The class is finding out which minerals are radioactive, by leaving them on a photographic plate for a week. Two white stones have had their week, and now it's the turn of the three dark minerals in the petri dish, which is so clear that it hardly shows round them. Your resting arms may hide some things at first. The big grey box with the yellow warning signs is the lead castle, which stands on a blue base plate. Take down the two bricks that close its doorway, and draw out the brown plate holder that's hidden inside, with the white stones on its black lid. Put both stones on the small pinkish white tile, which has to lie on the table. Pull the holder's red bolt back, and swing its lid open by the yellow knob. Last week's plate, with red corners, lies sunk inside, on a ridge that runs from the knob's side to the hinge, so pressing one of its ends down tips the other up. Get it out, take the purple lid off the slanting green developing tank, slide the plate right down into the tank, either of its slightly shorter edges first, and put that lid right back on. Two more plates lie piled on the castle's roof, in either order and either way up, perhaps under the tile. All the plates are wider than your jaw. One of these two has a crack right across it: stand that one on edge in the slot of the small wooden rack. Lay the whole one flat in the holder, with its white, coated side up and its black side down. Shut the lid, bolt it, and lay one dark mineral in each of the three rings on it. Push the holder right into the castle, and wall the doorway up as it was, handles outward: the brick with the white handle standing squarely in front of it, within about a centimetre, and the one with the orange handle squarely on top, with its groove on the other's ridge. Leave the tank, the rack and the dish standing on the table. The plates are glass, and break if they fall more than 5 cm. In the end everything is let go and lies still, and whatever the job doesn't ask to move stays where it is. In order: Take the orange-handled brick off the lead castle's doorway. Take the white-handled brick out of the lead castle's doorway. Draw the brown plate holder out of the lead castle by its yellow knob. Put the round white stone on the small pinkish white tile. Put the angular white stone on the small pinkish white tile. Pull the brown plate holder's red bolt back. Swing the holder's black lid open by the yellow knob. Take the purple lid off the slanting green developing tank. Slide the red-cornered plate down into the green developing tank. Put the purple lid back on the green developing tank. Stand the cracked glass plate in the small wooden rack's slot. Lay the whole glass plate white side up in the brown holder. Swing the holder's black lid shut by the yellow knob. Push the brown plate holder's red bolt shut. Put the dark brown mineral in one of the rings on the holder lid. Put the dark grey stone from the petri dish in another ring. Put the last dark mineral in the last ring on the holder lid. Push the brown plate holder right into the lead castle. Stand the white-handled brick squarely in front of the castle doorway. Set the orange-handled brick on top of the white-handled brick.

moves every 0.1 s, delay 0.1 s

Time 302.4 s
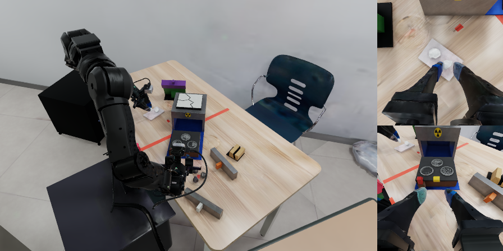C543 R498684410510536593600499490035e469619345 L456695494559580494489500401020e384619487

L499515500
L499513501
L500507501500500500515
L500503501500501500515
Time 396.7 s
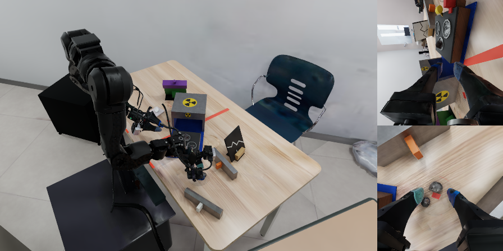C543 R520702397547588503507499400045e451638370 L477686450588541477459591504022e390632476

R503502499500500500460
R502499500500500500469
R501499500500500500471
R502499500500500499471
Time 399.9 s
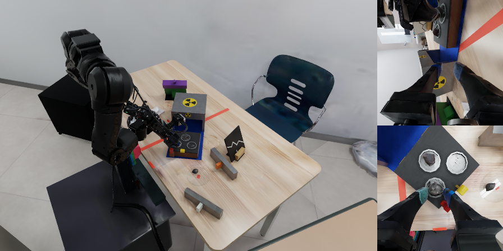C543 R492692433541588526555499417031e443638373 L470686460588541477459591504022e386627481

R500500501500500500512e504500498
Re504500498
hold
hold
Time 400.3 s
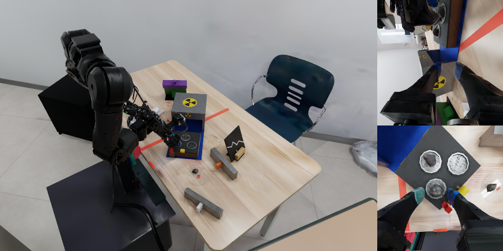C543 R492692434541587526555499417043e443638373 L470686460588541477459591504022e386627481

R499501499
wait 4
R498492498
R496484497
R499476490501500500491
R501474483501501500491
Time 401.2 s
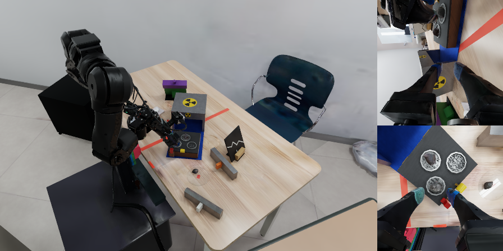C543 R491689432540588526555499417042e443638371 L470686460588541477459591504022e386627481

R511482467502504497495
R519491455505506495500
R525506447503508495500
R527516448501509495500
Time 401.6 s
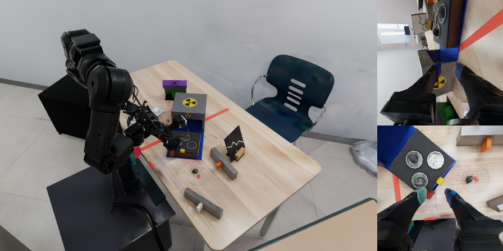C543 R495683419544585528551502414035e441633361 L470686460588541477459591504022e386627481

R525521455500508495500e492492491
R521523460499506496500e495496497
R515518472500505497500
R510513481499503498500
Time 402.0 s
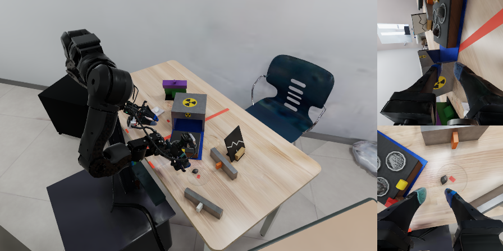C543 R506692402553581524541500409035e439630356 L470686460588541477459591504022e386627481

R505506491
R503502497
R502499500
R502499500
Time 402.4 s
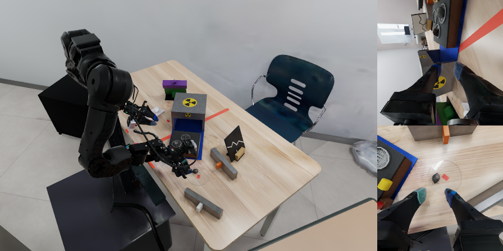C543 R506694399554581523541499409035e439630356 L470686460588541477459591504022e386627481

R502499500
R502499500
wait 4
R503503500501496499500
R506506501501492499500
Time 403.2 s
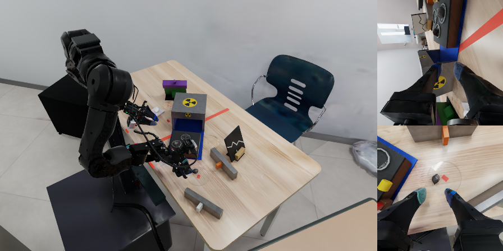C543 R507694400554580526543500410035e441630356 L470686460588541477459591504022e386627481

R511513501499493500500
R514518504499495500500
R512518506
R508518506
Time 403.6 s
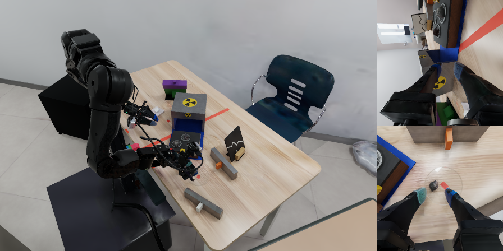C543 R512699400553580529549499413035e445632357 L470686460588541477459591504022e386627481

R504511505500500500465
R499504503500500500465
R497502502500500501479
R497502502500499501481
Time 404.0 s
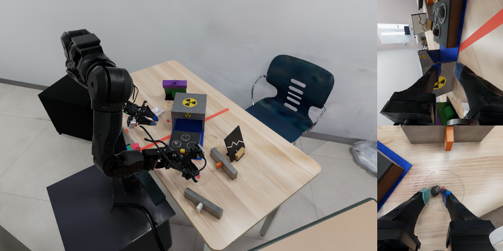C543 R514702401553580529549499413020e448633359 L470686460588541477459591504022e386627481

R497501502500499501481
R497501501500500501481
R498501501
R498501501
R498501501
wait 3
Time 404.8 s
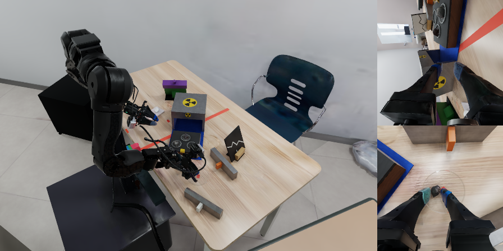C543 R514702402553580529549499413020e447633359 L470686460588541477459591504022e386627481

hold
R499493500
R498486500
R501475508500498499490
R504469515500496499490
R503465533501496498490
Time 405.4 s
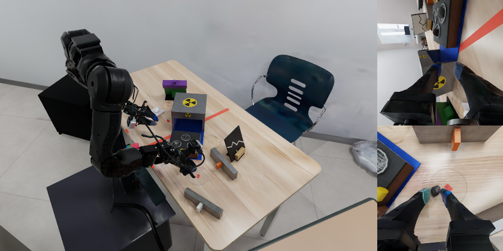C543 R511697404549582529551500414020e447633359 L470686460588541477459591504022e386627481

R500466547501497497490
R498474556503497496490
R497484554502498497490
R497493539
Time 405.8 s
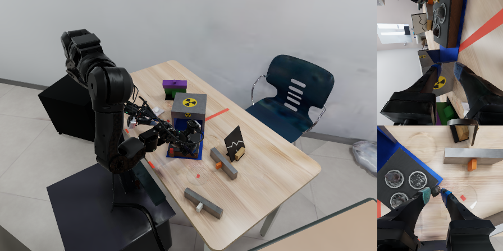C543 R510687422549581531554499416020e449636364 L470686460588541477459591504022e386627481

R499496528502499498490
R502499511
R503498503
R505498499
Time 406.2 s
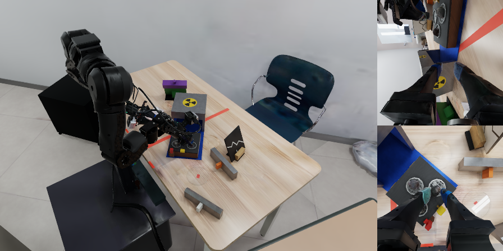C543 R508686431549581533556500417020e450639371 L470686460588541477459591504022e386627481

R505497499
R505497499
R505497499
R504498499
R502499499
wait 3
R501507499
R502514499
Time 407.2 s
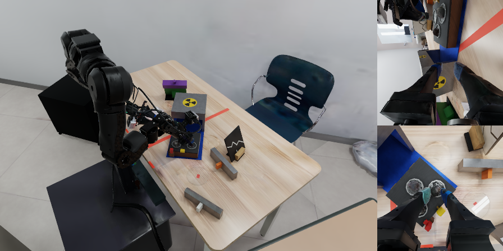C543 R509686431551580533555499417020e450639371 L470686460588541477459591504022e386627481

R500517498
R499515501
R498508502500500500515
R498503502500500500515
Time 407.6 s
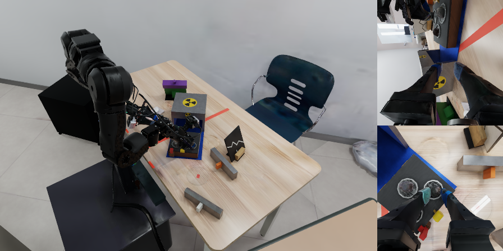C543 R510692430551580532555498416021e450639372 L470686460588541477459591504022e386627481

R498501502501499500512
R498501501
R497502501
R496502501
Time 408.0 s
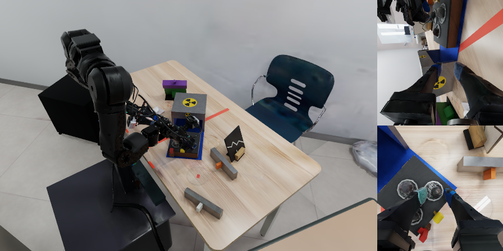C543 R510691431552579532555498417033e450639372 L470686460588541477459591504022e386627481

R498502500
R498501500
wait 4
R497491499
R494481497
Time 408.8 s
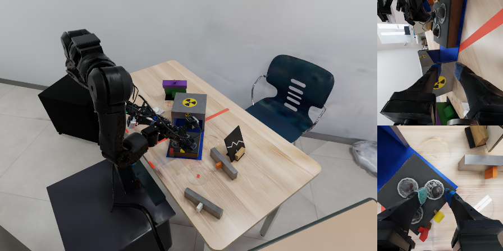C543 R509691431551580533556499417033e450639371 L470686460588541477459591504022e386627481

R495479496503496498500
R497483495505491496500
R496487491508485493500
R495488488511480491500
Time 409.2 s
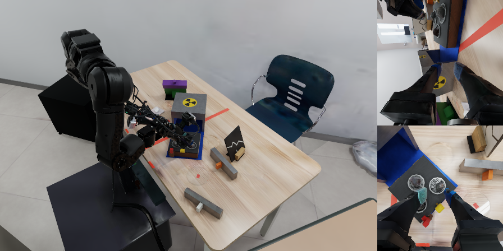C543 R506684430549576543564502423033e449636365 L470686460588541477459591504022e386627481

R492494481512478491500
R492497477513477490500
R490506472511476491500
R490511471511476492500
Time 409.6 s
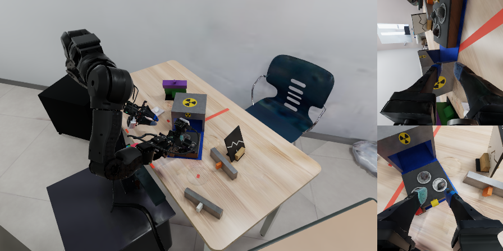C543 R502680424536554576589505454033e452627350 L470686460588541477459591504022e386627481

R491516473510478493500
R491520475509480493500
R494518484506485495500
R498516488503491496500
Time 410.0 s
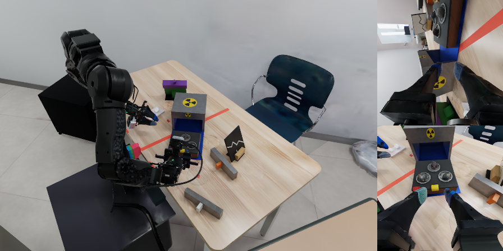C543 R498685416518539590598501480033e458624348 L470686460588541477459591504022e386627481

R500507496502495497500
R501504498e507499501
hold
hold
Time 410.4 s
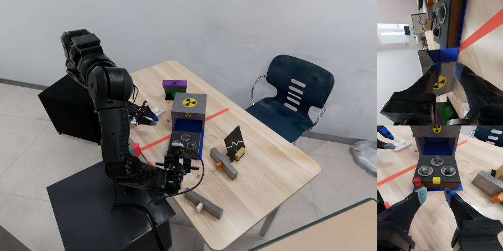C543 R497688414513537592599499486033e462626349 L470686460588541477459591504022e386627481

hold
hold
hold
hold
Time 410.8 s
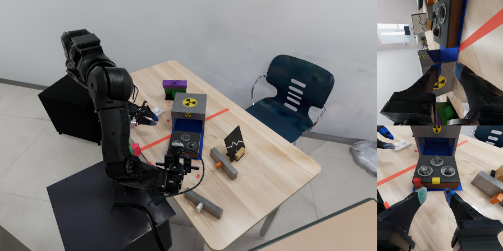C543 R497688414513537592599499486033e462626350 L470686460588541477459591504022e386627481

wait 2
R502504510
R503508521
R503509527
R502509525
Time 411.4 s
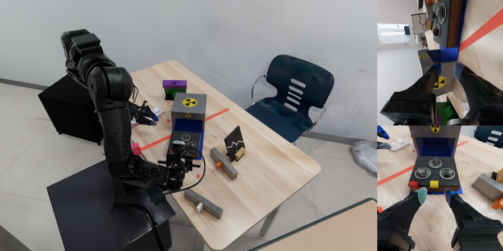C543 R499690419513537592599498486033e463628352 L470686460588541477459591504022e386627481

R501506514500501501467
R499502505500501501467
R500502500500500500481
R500502500500500500483
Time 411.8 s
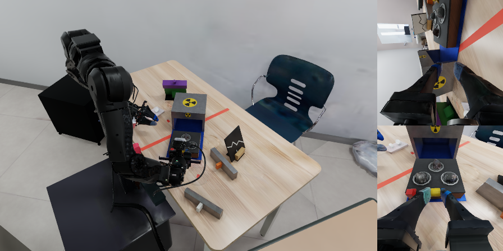C543 R499691424513536592599499486018e464630356 L470686460588541477459591504022e386627481

R500502500499501500483
R499502500499501500483
R499502500
hold
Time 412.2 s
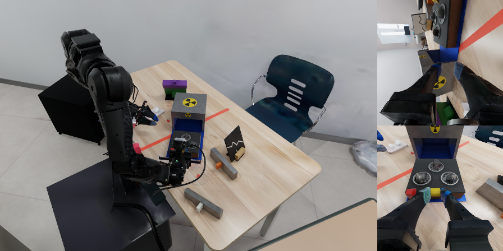C543 R499691424514536592599499486018e463631356 L470686460588541477459591504022e386627481

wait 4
R498501508499503500490
R496502517499506501490
R496501523500507501490
R495501523500505501490
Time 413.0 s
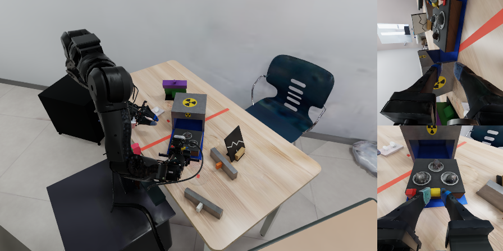C543 R500691428520536591598498479018e461632357 L470686460588541477459591504022e386627481

R496501520
R497501518
R491502512
R484502507
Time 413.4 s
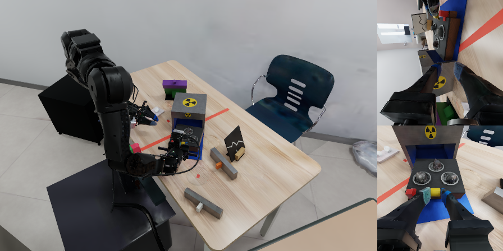C543 R499691435525536590597498474018e458634361 L470686460588541477459591504022e386627481

R485501503
R488502502500497501490
R491501502500497501490
R492502501500497502490
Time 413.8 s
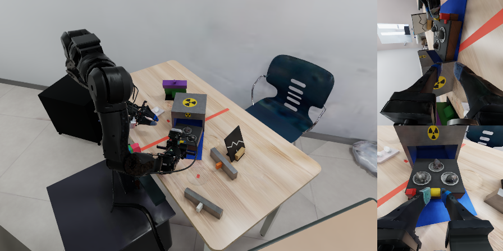C543 R498691436526536590596497473018e457634361 L470686460588541477459591504022e386627481

R492502501500497502490
R492501502500497502490
R493501501
R494501501
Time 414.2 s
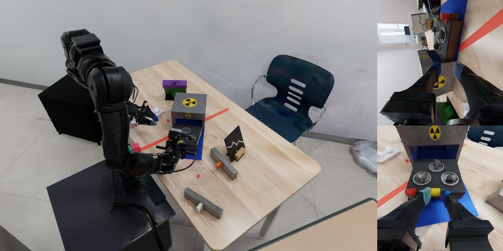C543 R497691436525536590597498474018e457634361 L470686460588541477459591504022e386627481

R496501500
R497501500
hold
hold
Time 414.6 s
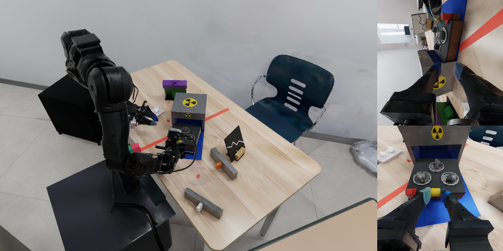C543 R496691436524536590597499475018e458635362 L470686460588541477459591504022e386627481

hold
R501500505
R503499511500498500490
R508499514500496500490
R511500515500494499490
R514500514499493499490
R517499512499493499490
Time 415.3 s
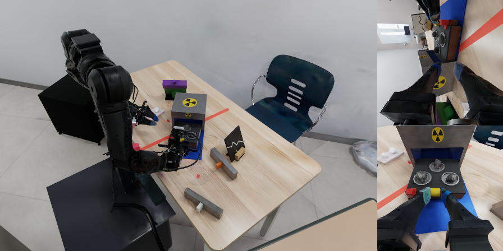C543 R499691441516536592599500483018e462636365 L470686460588541477459591504022e386627481

R516499515500495499490
R515499518500498498490
R513499524
R512499527
